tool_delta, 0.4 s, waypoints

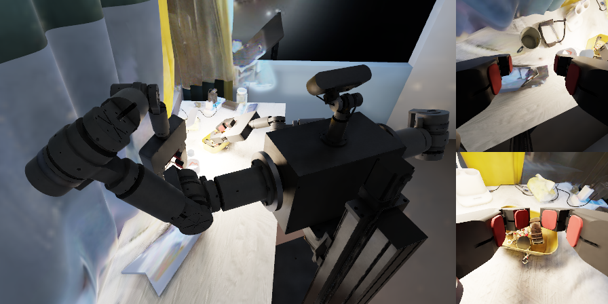R -78 909 1202, -66 55 52, 50 -19 84, 2. L -224 761 721, -8 95 29, 53 -21 82, 106. Camera 981, 0 66 75, 100 0 0

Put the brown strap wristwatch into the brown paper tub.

R489514504499503497498
